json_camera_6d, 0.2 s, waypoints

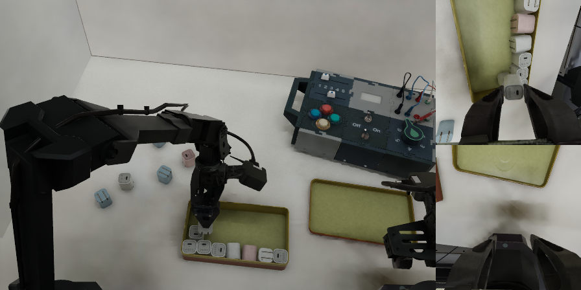R 342 207 680, 0 57 82, 100 -1 0, 52. L -26 148 791, -6 85 53, -7 53 -85, 29. Camera 820, 0 -57 -82
{"right": {"position": [0.342, 0.207, 0.680], "rotation": [-0.007, -0.822, 0.570, 1.000, -0.008, 0.001], "gripper": 0.052}, "left": {"position": [-0.026, 0.148, 0.791], "rotation": [0.996, 0.083, -0.029, -0.069, 0.528, -0.847], "gripper": 0.029}}

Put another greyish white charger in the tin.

{"right": {"position": [0.342, 0.207, 0.680], "rotation": [-0.005, -0.823, 0.568, 1.000, -0.006, 0.001], "gripper": 0.052}, "left": {"position": [-0.017, 0.144, 0.789], "rotation": [0.995, 0.088, -0.054, -0.093, 0.527, -0.845], "gripper": 0.015}}
